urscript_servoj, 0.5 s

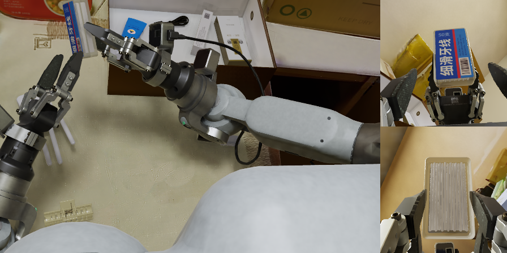R joints -19 74 -53 60 113 1 -64, 469 196 280, 14 87 47, 55 33 -77, 51. L joints 88 -62 -27 -97 -85 -5 50, 433 218 261, 81 -44 38, -54 -34 77, 78. Camera -24 208 829, 49 -24 -84, -12 -97 20
servoj([-0.3401, 1.2845, -0.9295, 1.0457, 1.9739, 0.0145, -1.1127]) # right
rq_move(126) # right
servoj([1.5311, -1.0758, -0.4733, -1.6895, -1.4899, -0.0941, 0.8734]) # left
rq_move(56) # left

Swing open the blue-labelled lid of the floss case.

rq_move(155) # right
servoj([1.5006, -1.0844, -0.4601, -1.6934, -1.4792, -0.0930, 0.8485]) # left
rq_move(157) # left
